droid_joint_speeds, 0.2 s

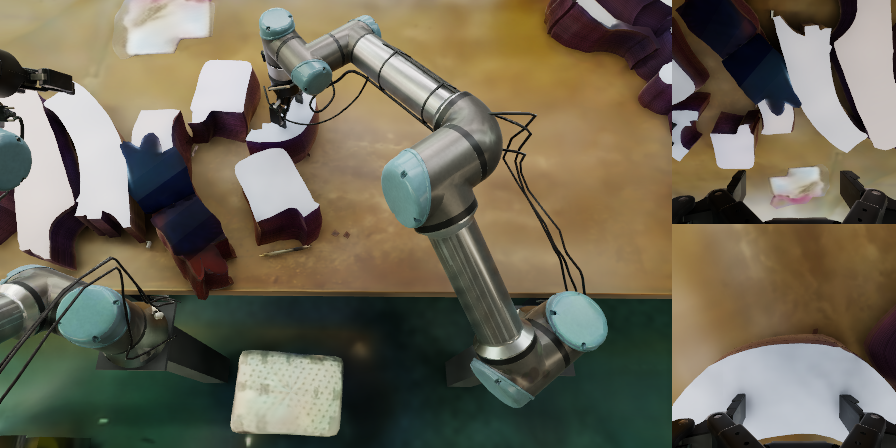R joints 127 -38 49 -102 -90 -27, 585 124 100, 1 0 -100, -90 44 -1, 88. L joints 71 -127 111 -103 -81 -15, 371 527 448, 51 -1 -86, 2 100 0, 88. Camera -194 -20 1095, 41 2 -91, 1 -100 -1

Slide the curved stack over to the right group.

[-0.06, -0.10, 0.18, -0.07, 0.01, 0.00, 0.01, 0.00, 0.00, 0.00, 0.00, 0.00, 0.00, 0.00]
